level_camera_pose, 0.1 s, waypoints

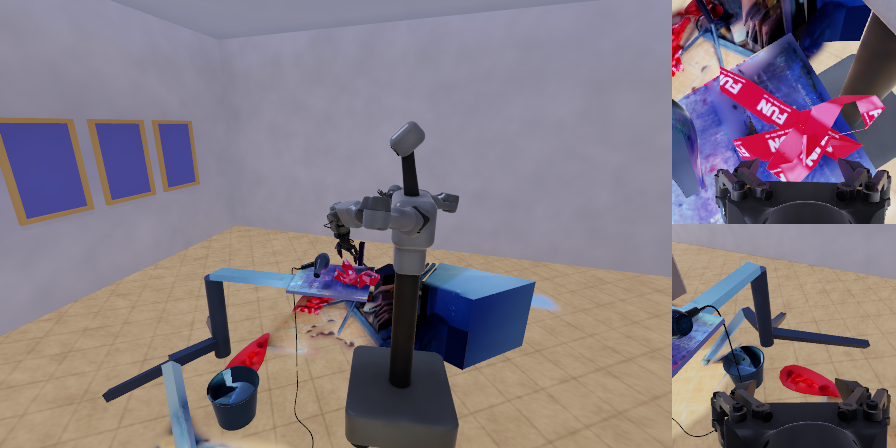R 151 602 1995, -79 59 -18, -21 2 98, 89. L 64 642 1423, 17 93 32, 77 8 -64, 89. Camera 783, 0 30 95, 100 0 0
R538651749421559482479502598089 L516661606517593532577508436089

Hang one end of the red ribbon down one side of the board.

L517661606519594529574505433089
